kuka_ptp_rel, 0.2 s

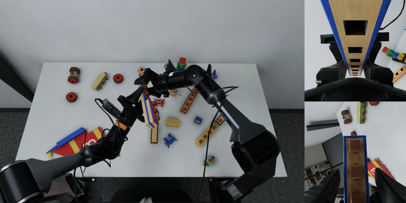R joints 29 104 -91 49 53 26, 355 46 254, 16 80 -58, -23 -54 -81, 53. L joints -51 79 -31 -28 -54 -105, 315 43 270, 87 -48 5, -23 -51 -83, 31. Camera -4 14 884, 42 -1 -91, 1 -100 1

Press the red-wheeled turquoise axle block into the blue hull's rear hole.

R: PTP_REL {A1 0.01, A2 -0.04, A3 0.08, A4 0.03, A5 -0.04, A6 -0.03}
R: GRIP(52.1)
L: GRIP(16.2)
